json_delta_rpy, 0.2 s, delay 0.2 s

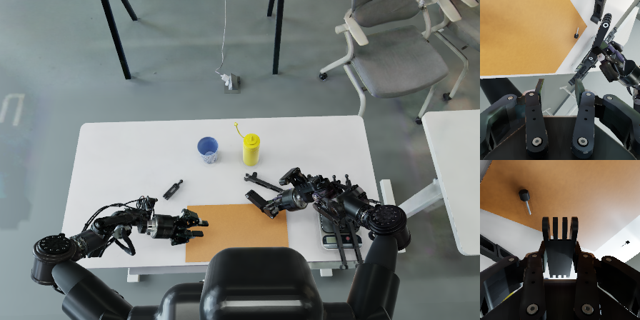R 377 -87 95, 6 60 -80, -68 61 41, 34. L 288 131 139, 7 -84 -53, 57 -41 72, 43. Camera 34 -2 1272, 41 1 -91, 0 -100 -1

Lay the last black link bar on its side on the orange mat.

{"right": {"position": {"x": -34.6, "y": 37.3, "z": 4.0}, "rotation": {"roll": 4.4, "pitch": 4.2, "yaw": 2.1}, "grip": 0.24}, "left": {"grip": 0.51}}
